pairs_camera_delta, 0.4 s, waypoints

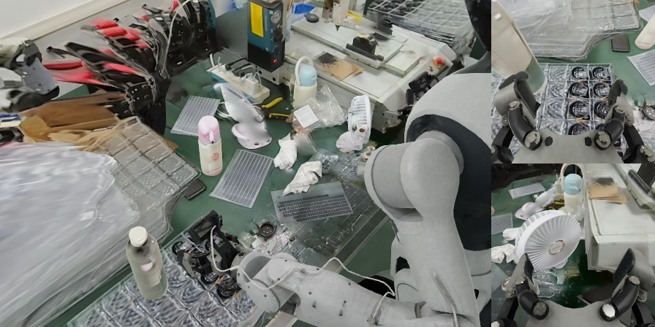R 457 -185 1389, -69 -32 65, 70 -53 48, 120. L -110 188 1047, -70 -19 69, 66 -54 52, 103. Camera 1075, 0 -69 -72

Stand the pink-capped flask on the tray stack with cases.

L: position x=+45 y=-106 z=+127 rotation rx=+2.5 ry=-1.6 rz=+0.6 grip=+1
